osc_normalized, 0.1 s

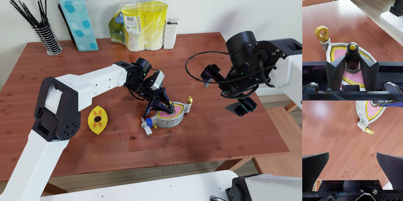R 275 -280 192, 34 3 -94, 77 57 30, 87. L 323 -147 77, -40 -77 -50, -89 46 1, 23. Camera -35 -37 623, 59 -6 -80, -11 -99 0

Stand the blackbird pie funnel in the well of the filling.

[-0.037, -0.070, -0.001, 0.000, 0.000, 0.000, -1.00, 0.000, -0.003, 0.001, -0.005, 0.000, 0.002, -0.05]
